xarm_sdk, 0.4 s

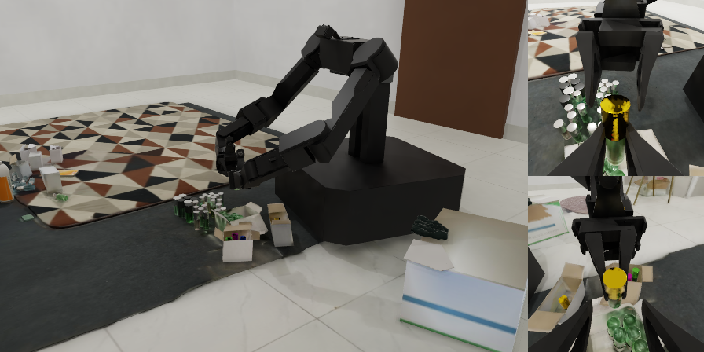R 444 -33 238, 9 96 -28, 100 -9 -1, 49. L 444 2 228, -1 -95 -32, -100 1 0, 17. Camera 954 1681 879, -33 -88 -34, -94 35 0
right.set_servo_cartesian([443.7, -32.6, 238.3, -177.8, -73.7, 82.6])
right.set_gripper_position(417)
left.set_servo_cartesian([444.0, 2.1, 228.5, -179.7, -71.5, -90.7])
left.set_gripper_position(147)

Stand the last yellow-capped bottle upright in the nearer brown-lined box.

right.set_servo_cartesian([446.4, -17.3, 208.8, -174.8, -78.5, 83.5])
right.set_gripper_position(421)
left.set_servo_cartesian([446.1, 3.1, 227.7, -178.9, -77.3, -91.4])
left.set_gripper_position(92)
